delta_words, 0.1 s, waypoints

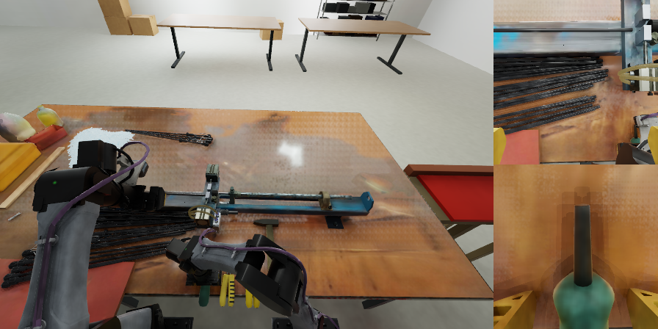R -122 786 193, 1 100 -3, 100 -1 1, 59. L -288 480 322, 2 87 49, 100 -2 -2, 93. Camera 799, 2 72 70, 100 -3 0

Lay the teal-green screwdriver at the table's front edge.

R left 3 up 14 tipaway 2 cw 1 open 1 L right 0
